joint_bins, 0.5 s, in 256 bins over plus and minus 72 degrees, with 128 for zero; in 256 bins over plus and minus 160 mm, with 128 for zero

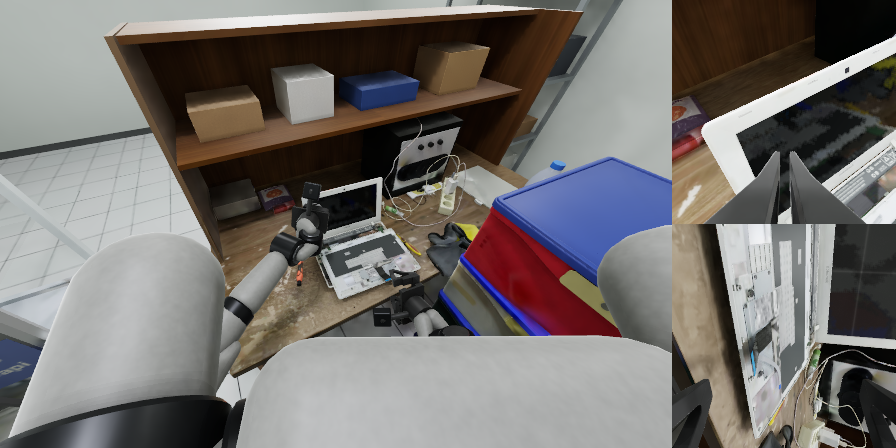R joints -4 56 -65 -112 -51 34 16, 405 -104 94, 85 32 -42, 40 12 91, 89. L joints 0 28 -24 -110 21 18 17, 610 117 211, 94 -17 -29, -20 -98 -8, 6. Torso joints 720. Base. Camera 62 60 699, 70 0 -72, 0 -100 0

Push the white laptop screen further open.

140 126 141 128 118 122 127 253 135 114 136 130 116 129 122 0 128 128 128 128
